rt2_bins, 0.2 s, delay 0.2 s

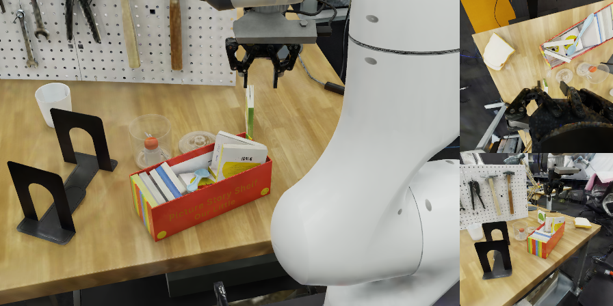R 568 -23 212, 1 2 -100, 21 98 2, 55. Camera -344 255 869, 73 -17 -66, -23 -97 0

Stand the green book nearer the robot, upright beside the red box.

0 145 126 116 127 129 126 97
